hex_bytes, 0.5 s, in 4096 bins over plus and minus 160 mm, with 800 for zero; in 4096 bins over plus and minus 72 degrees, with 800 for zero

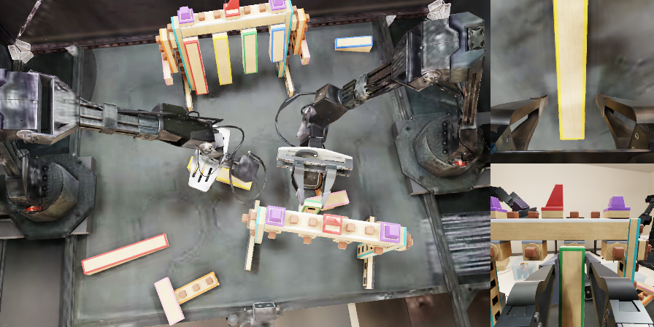R 117 709 166, -14 -25 -96, -99 0 15, 31. L -102 892 289, -2 100 0, -32 -1 -95, 63. Camera 910, -1 95 32, 100 1 0

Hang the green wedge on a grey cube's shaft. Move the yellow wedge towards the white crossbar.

800800800800800800FFF81681E6008078157F7000
